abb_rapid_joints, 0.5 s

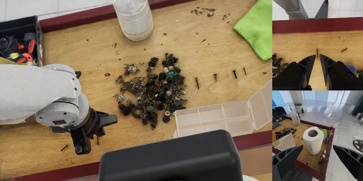R joints 12 56 -7 -129 55 31 48, 262 -408 232, 76 31 -58, 39 -92 2, 89. L joints 144 55 -112 -125 14 -13 -35, 288 191 29, 0 0 -100, 2 100 0, 22. Camera -3 -14 869, 42 9 -90, -13 -98 -16
T_ROB_R: MoveAbsJ [11.8,56.0,-7.1,-129.3,54.5,31.3,47.6], vmax, fine, tool0;
T_ROB_R: g_MoveTo 89.1;
T_ROB_L: MoveAbsJ [143.6,55.2,-111.7,-124.6,13.9,-13.1,-35.3], vmax, fine, tool0;
T_ROB_L: g_MoveTo 22.2;

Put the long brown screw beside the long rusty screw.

T_ROB_L: MoveAbsJ [147.3,56.3,-111.8,-123.0,15.3,-11.4,-34.3], vmax, fine, tool0;
T_ROB_L: g_MoveTo 23.3;
